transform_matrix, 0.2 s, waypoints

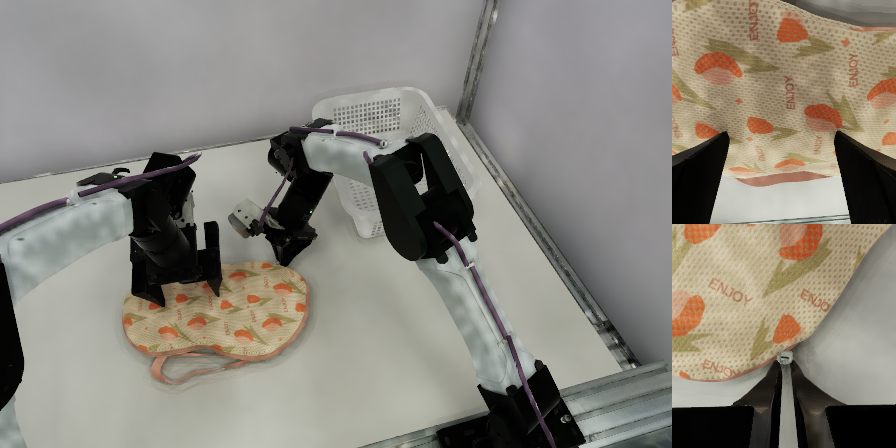R 382 -42 24, -31 58 -75, 89 46 -2, 11. L 332 119 64, 21 -6 -98, -7 -100 4, 84. Camera -122 -15 724, 62 -16 -77, -26 -97 0
right matrix: -0.336 0.888 -0.313 0.382 0.674 0.459 0.579 -0.042 0.658 -0.017 -0.753 0.024; gripper: 0.011
left matrix: 0.975 -0.075 0.211 0.332 -0.064 -0.996 -0.058 0.119 0.215 0.043 -0.976 0.064; gripper: 0.084

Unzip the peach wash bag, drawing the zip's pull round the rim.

right matrix: -0.324 0.888 -0.326 0.379 0.650 0.459 0.606 -0.033 0.688 -0.016 -0.726 0.024; gripper: 0.000
left matrix: 0.978 -0.082 0.193 0.328 -0.081 -0.997 -0.014 0.126 0.193 -0.002 -0.981 0.051; gripper: 0.085
